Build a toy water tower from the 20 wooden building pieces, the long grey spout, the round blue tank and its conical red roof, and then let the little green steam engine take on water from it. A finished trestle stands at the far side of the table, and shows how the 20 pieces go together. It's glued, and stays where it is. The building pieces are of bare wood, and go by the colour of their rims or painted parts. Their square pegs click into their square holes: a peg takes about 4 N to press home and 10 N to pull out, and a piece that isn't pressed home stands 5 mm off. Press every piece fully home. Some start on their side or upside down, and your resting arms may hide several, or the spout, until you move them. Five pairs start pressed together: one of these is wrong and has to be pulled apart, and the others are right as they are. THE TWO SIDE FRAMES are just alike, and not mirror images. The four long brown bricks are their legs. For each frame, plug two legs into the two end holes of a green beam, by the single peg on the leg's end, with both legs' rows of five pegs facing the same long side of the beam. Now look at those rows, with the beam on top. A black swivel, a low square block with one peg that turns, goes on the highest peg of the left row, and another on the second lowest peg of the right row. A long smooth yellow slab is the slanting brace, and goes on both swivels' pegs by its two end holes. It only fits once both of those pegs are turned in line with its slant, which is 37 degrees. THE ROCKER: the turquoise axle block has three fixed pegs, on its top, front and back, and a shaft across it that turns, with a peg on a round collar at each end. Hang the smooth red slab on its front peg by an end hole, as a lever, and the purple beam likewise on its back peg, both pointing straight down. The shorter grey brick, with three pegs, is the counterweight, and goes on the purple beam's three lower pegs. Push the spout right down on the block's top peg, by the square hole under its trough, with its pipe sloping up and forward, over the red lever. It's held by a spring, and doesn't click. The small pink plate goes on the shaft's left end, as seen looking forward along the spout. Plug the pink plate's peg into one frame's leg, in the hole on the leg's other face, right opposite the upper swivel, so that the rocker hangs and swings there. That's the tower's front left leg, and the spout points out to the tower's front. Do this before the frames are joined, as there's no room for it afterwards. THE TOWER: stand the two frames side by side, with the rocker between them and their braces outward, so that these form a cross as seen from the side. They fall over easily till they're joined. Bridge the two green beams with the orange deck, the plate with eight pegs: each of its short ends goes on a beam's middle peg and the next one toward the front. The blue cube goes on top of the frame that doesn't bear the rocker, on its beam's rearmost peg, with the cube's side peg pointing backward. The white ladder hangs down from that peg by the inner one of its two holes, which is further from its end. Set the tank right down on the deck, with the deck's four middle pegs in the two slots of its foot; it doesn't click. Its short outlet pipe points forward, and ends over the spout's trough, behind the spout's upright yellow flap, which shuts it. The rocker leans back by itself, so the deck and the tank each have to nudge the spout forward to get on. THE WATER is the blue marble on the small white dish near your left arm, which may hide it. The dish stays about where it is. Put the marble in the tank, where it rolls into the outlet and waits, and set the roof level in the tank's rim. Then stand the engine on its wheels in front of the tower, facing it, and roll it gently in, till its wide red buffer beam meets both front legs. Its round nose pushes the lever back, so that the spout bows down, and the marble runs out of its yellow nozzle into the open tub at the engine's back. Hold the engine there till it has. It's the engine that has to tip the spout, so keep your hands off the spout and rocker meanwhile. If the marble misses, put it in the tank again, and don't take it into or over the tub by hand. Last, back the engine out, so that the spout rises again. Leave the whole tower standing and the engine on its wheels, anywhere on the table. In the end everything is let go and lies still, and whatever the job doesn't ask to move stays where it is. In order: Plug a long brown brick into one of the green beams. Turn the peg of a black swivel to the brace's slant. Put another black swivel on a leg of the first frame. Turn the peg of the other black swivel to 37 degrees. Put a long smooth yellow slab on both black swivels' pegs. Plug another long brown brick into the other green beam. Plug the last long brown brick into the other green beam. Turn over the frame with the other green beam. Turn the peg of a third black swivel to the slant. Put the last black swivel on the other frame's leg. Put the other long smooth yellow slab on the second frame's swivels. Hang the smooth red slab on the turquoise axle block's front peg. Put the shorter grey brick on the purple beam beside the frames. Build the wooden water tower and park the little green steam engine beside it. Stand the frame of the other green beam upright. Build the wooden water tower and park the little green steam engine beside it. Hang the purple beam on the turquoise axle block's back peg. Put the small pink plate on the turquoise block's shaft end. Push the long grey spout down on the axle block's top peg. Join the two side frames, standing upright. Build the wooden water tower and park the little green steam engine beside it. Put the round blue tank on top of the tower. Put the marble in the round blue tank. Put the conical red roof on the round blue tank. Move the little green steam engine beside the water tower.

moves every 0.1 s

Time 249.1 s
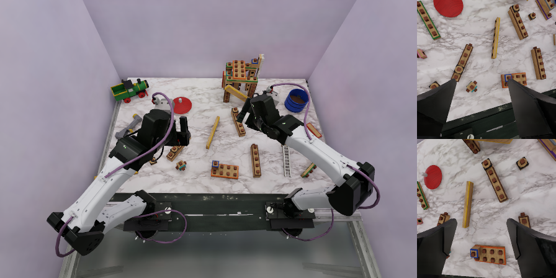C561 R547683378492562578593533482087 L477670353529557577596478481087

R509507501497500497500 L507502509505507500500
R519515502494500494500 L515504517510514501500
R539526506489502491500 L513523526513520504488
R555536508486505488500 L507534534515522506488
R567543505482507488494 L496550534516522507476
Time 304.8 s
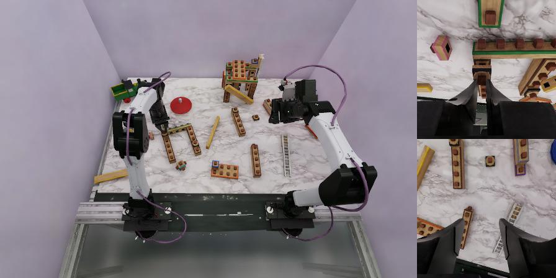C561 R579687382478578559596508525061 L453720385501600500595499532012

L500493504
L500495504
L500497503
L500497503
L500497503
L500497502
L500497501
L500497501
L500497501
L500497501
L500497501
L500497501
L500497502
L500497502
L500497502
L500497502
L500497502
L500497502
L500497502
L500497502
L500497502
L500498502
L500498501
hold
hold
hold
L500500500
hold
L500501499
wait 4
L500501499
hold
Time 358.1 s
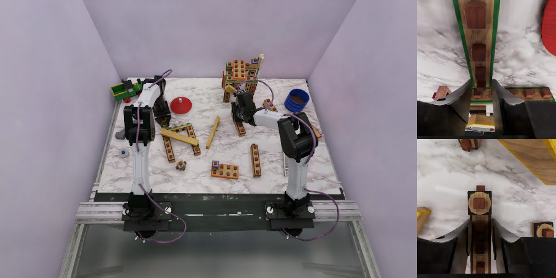C561 R544732417484571569597499523031 L450735403500600499596500529031

R500501500500500500470 L501499501500500500470
R500501500500500500470 L501499501500500500470
R500501500500500500470 L501499501501500500470
L500499502
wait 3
R497491500500497501490 L502490500498501499490
R494481500501495501490 L504480500496501497490
R486461496505486504490 L515468502498504492490
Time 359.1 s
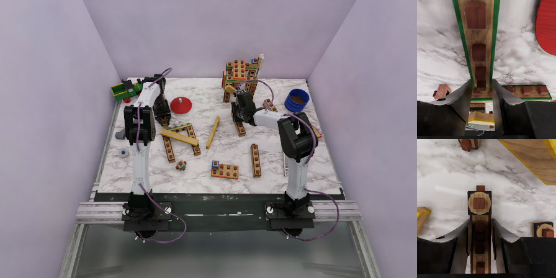C561 R544732416484571569597499524031 L450732405501600500596499529031

R478443492509478506490 L525460500500507487490
R471422478516466509490 L538451490500511481490
R468403468523459511490 L549443485502514476490
R464394462532453513490 L560433486507517471490
R460392462540450514490 L566423487512519468490
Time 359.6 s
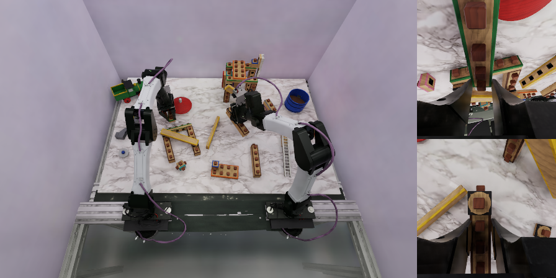C561 R537713405453559565582503557031 L463720403523597498596477518031

R456410464545449513490 L570412492522522465490
R454427464547449511490 L571406497530523462490
R453452467545452509490 L570415488533526461490
R454468467544455508490 L569429479533527460490
R460477468539460508490 L560450469530527464490
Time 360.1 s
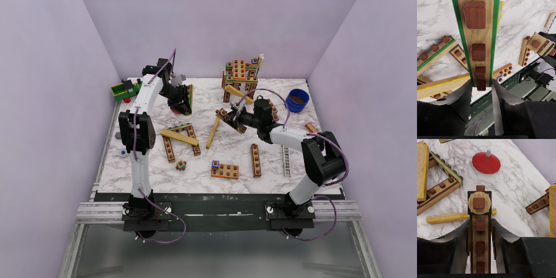C561 R524702393417528548544480587031 L485696395561579509579441485031

R464487468534465507490 L552461466528525467490
R474491473526473505490 L542473470524519473490
R481491478520480504490 L536479475521515478490
R486484486516486504490 L532485486516511484490
R489481492513490504490 L530490493511508488490
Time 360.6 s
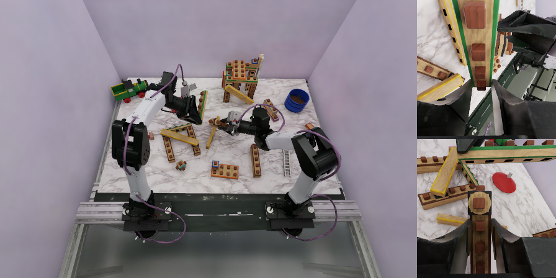C561 R518705385407518531524464590031 L497695382578562508560429463031

R491483494510493503490 L522489500509506491490
R493486495507494502490 L515488500506504493490
R494488495506495501490 L509485501505502494490
R494489495505495501490 L507486500504502494490
R495490496504496501490 L507486499503502494490
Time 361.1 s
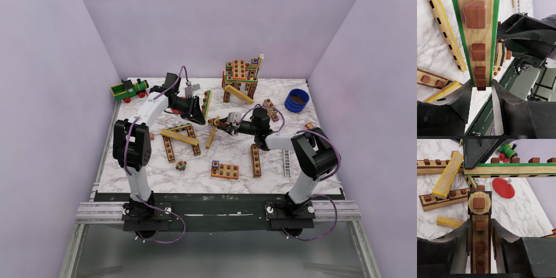C561 R517703384405515528520460589031 L500695383580559508557429458031

R496490498504497501490 L507486498503502495490
R498491500503499501490 L505487498502502495490
R499491501 L504489498502501497490
R499492502 L502491498502501498490
R499492502 L501494499
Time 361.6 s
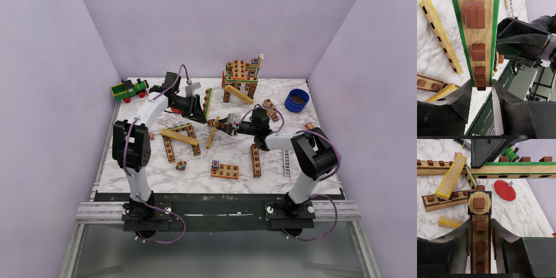C561 R516703383405515526518459589031 L501692383583556508553428456031

R500492502
R500492502
R500493503 L500503501
R500496503 L500503501
R500499502 L500503500
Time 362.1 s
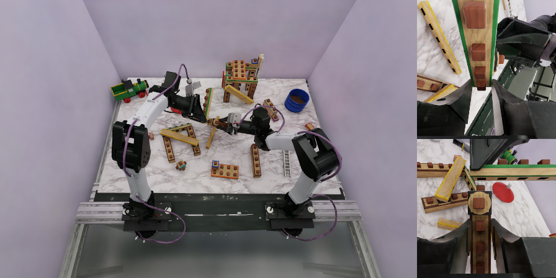C561 R516701384405514527519458589031 L502691382583555508553428455031

R500500502 L499503501
L499503501
L499503501
L499503501
L499503501
L499502501
L499503501
L499503501
L499502501
L499502501
L503504501
L506505502
L506505502
L505505502
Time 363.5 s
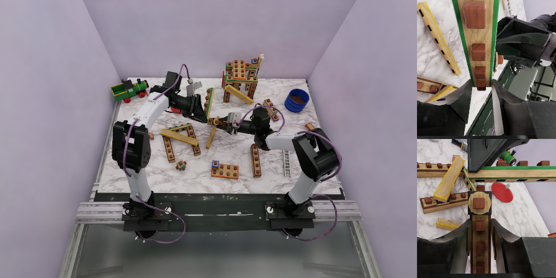C561 R516701384405514527519457588032 L503691382583555508552428454031

L503505503
L501506503
L501506502
L501505501
L501502501
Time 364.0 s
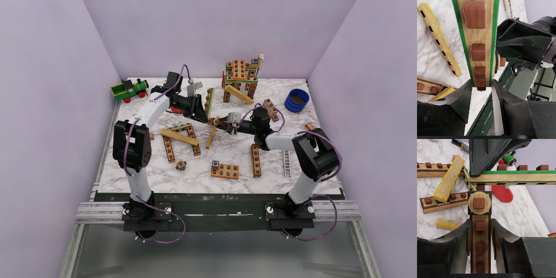C561 R516701384405514527519457588032 L503692383583556509553428455031

hold
L501501500
L502501500500500499490
L502501500
L502502500
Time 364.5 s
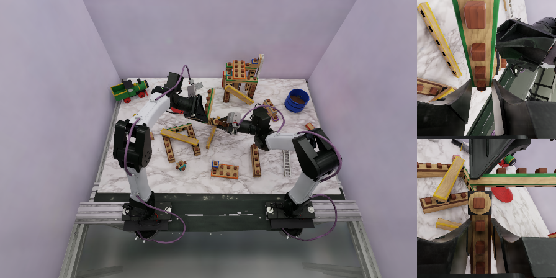C561 R516701384405514527519457588032 L504693383583556509553428456031

L502501499
L501501499
hold
hold
hold
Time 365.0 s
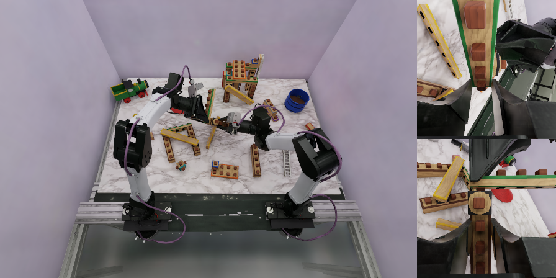C561 R516701384405514528519457588032 L504693383583555509553428456031

R497493498503497502490 L504503499
R494485496506495504490 L508506500
R488472492511492506490 L511509498499502500490
R483459488515489509490 L513511496499503501490
R479450485518487511490 L515514495499504501490
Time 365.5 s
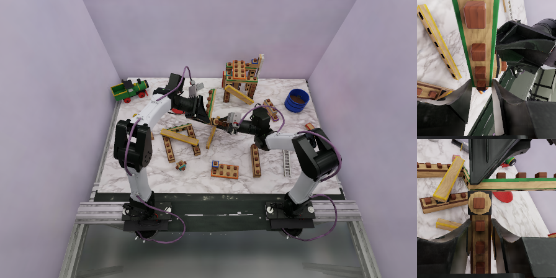C561 R516701384405513527519457588032 L505694383583555509552427456031

R475442481521485512490 L516516493498504501490
R476442482521485512490 L516516493497504501490
R476442482521485512490 L516516493498504501490
R477446484519486511490 L515516493497504501490
R478449485517488510490 L515516492497504502490
R484464490512491507490 L511512494498503501490
R490478495507495504490 L507508496498502501490
R497490498503498502490 L502503499499501501490
R503501501500501500490 L499499501500500501490
R503501501
R502500500
hold
R502500500
R502500500
hold
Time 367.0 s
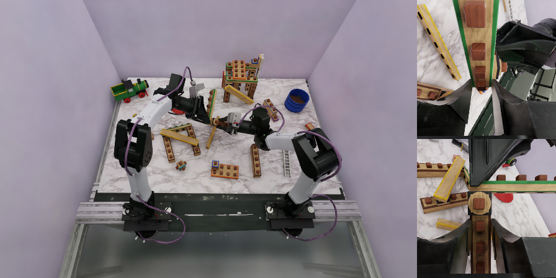C561 R516701384405514527519457588031 L506695383583555509552427455031

hold
hold
hold
hold
hold
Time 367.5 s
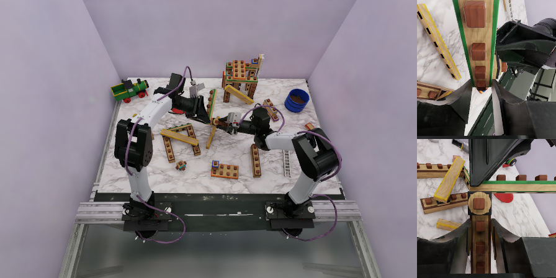C561 R516701384405513527519458589031 L506694383583555508553427456031

hold
hold
L500500500500499500536
L499500501500499500536
L499500501500499500534
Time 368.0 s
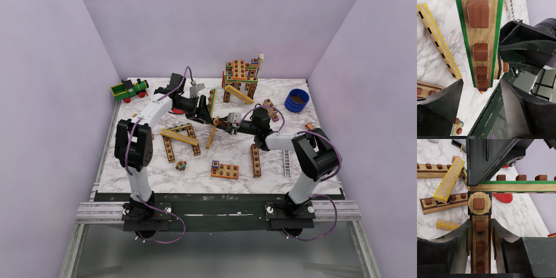C561 R516700384405513527520457588031 L506695383582556509554428455064

hold
R501502499 L500498500
L500498500
L500498500
L500498500
L500498500
L501498499
L501498499
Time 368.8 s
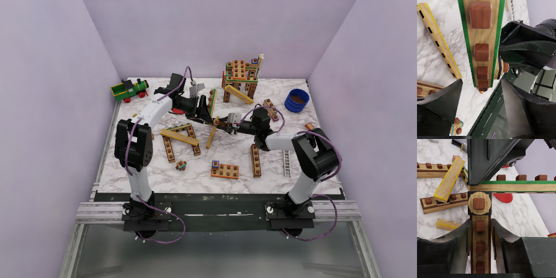C561 R516701384405513527519457588031 L506695383582556509554428456066

L501498499
hold
hold
hold
hold
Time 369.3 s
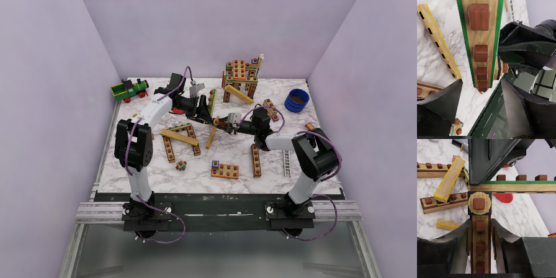C561 R516701384405513527519457588031 L506695383582556509554428456066

hold
hold
hold
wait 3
L490494498500502501500
L481489496499503502500
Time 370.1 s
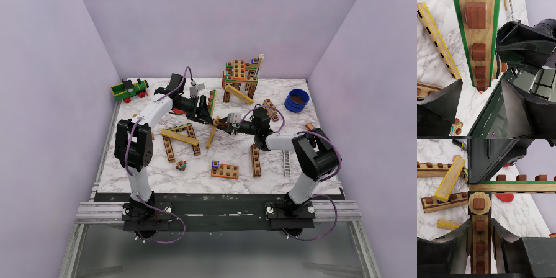C561 R516701384405514527519458588031 L505695382583556507553427456066

R501499501502500500490 L472472500504503501500
R501499501503500499490 L466455507511502500500
R499501497508499497490 L469449507515502499500
R496502493512497495490 L474448501517503499500
R491505481517494493490 L483456495514503500500
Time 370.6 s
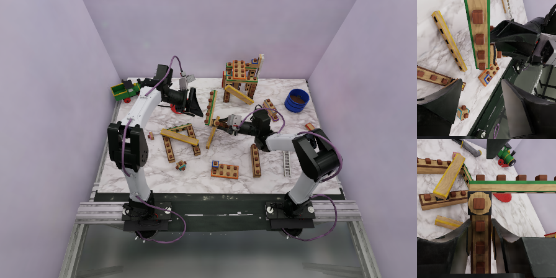C561 R516702383405514527517451586031 L495683385583555513553432449066

R486507471520491491490 L488463495512503500500
R483509463520489491490 L492475497508502500500
R484508464519489492490 L494485499505501500500
R489506473515492494490 L495489500504501500500
R493506480511495495490 L496489500503500500500
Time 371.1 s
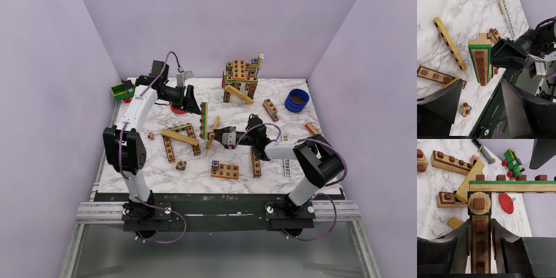C561 R511704370403518518501434575031 L493678384583554515552435444066

R496504489507497497490 L496489500503500500500
R497503495504499498490 L496489500503500500500
R498502498 L497489501503500500500
R498502499 L498491501503500500500
R498502498 L500494500
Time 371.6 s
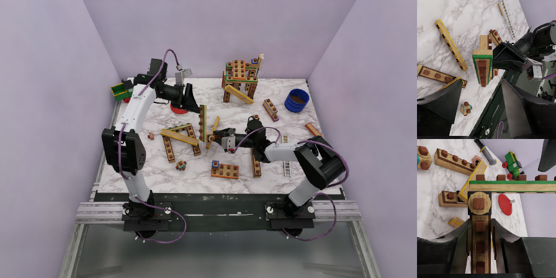C561 R511704368403519518499430572031 L492675384583553516552437442066

R497502498
R497502498
R498501498 L500502501
L500502501
L500502501
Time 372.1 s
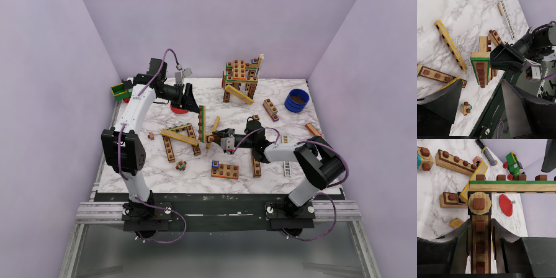C561 R510705368403520517499430572031 L492675384583553516552437442066

L500502501
L500502501
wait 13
L509508503501500499500
L518515505503499499500
L523522501502500499500
L525527495
L522520492500500501500
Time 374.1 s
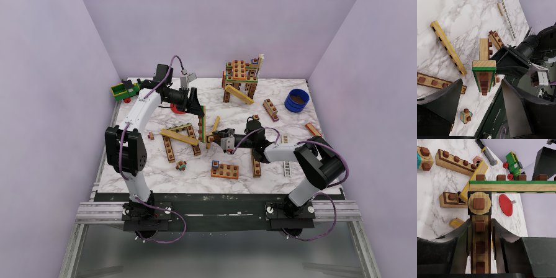C561 R510705368404520517499430572031 L498682384584552514550436442066

L516515493500500501500
L509506495
L505502497
L502501497
L502501496
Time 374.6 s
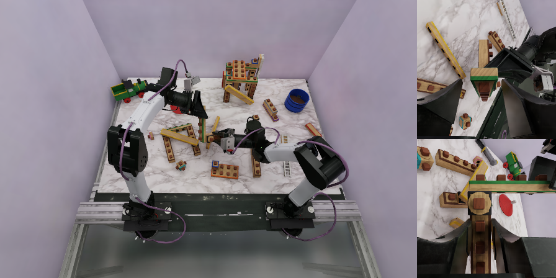C561 R510705368404520517499430572031 L501684384585551514549435441066

L502501495
L501501495
L501501495
L501499497
hold
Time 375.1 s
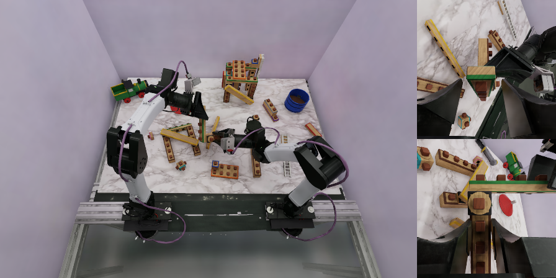C561 R510705368404520517499430572031 L501684382584553515550436442066

hold
hold
hold
hold
L500501500500500500460
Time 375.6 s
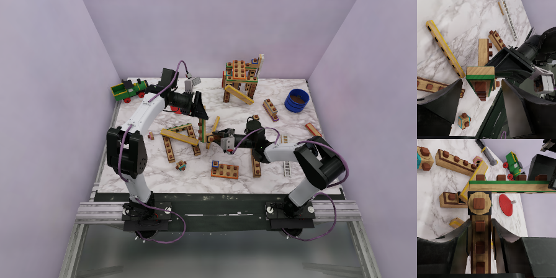C561 R510705368404520517499430572031 L501684382584553515551437442061

L500501500500500500460
L500501500500500500460
L500500500500500500470
L500500500500500500470
L500500500500500500470
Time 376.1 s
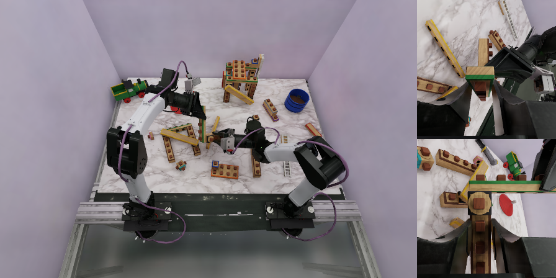C561 R510705368404520517498431572031 L501685382584553515551437442031

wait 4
R500500501501500500535
R500500501501500500535
R500500501500500500533
R501501500
L501497500
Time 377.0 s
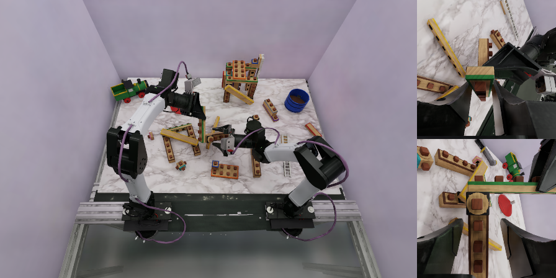C561 R510704368403520517498430571065 L501685382583554516552437442031

L501497500
L501497500
L501497500
L501497500
L501497500
L501498500
L501498500
L501497500
L501498500
L501498500
L501498500
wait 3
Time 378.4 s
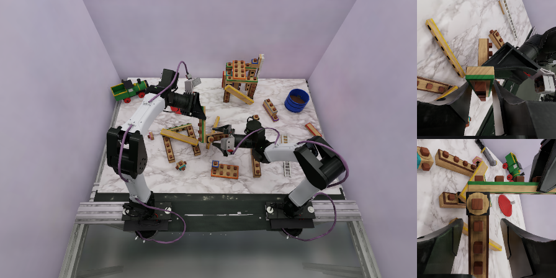C561 R510704368403520517498430571065 L501685382583553515551437442031

hold
R514508493492502496500
R528515486484504493500
R546513484472515490500
R559509486462525489500
R562505489454537487500
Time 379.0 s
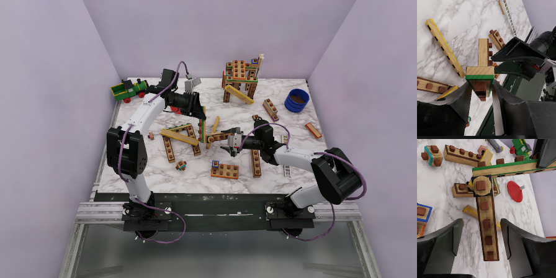C561 R521703364407529523505446584065 L501685382583553515551437442031

R562509489447546486500
R561512488445553486500
R563508489447558488500
R565511492452563490500
R565515494457567491500
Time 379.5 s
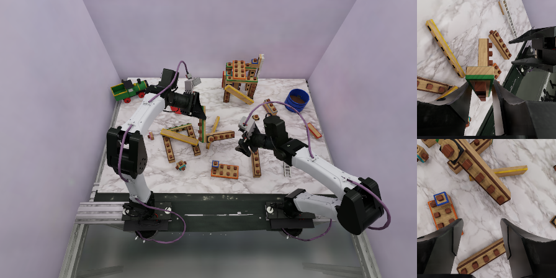C561 R540701360433557547553494584065 L501685382583553515551437442031

R562530501462569490500
R559541506466571489500
R553546509473565487500
R549546510479560486500
R539533510488547487500
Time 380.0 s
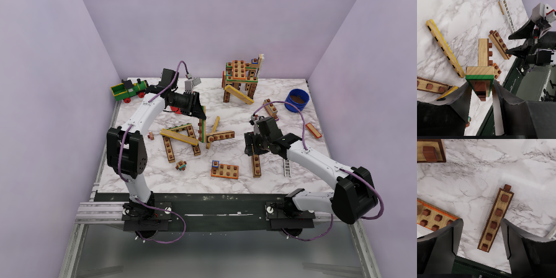C561 R557717359480584549596508526065 L501685382583553515551437442031

R530521511494536488500
R520508512499523492500
R513500511502514494500
R510497509503508495500
R508496509503506495500
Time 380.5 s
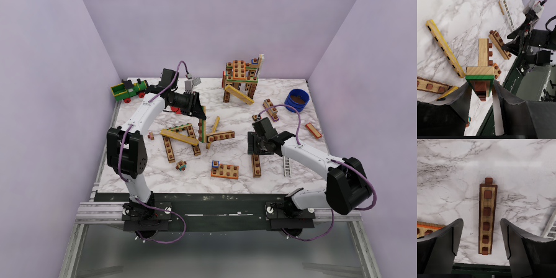C561 R562721360495588548600504504065 L501685382583553515551437442031

R508496508502504495500
R507496508502503495500
R506497506502502496500
R505500504501501497500
R504502501
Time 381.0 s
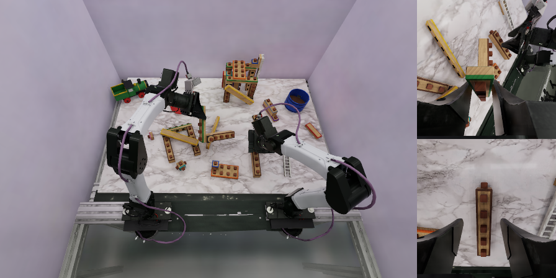C561 R563720361499586550600500501065 L501685382583553515551437442031

R502502500
hold
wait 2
R498511504501500501500
R495521508503500503500
R496531506503500502500
